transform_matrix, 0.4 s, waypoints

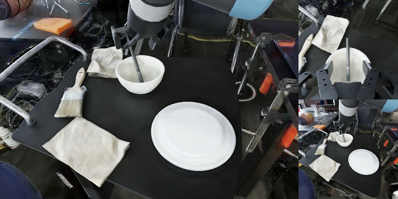R 541 7 132, 25 -48 -84, -89 -46 0, 59. Camera 457 457 393, 10 -71 -70, -99 -12 -1
matrix: 0.388 -0.886 0.253 0.541 -0.742 -0.464 -0.484 0.007 0.546 0.000 -0.838 0.132; gripper: 0.059

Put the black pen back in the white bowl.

matrix: 0.387 -0.886 0.255 0.540 -0.742 -0.464 -0.484 0.007 0.547 -0.002 -0.837 0.139
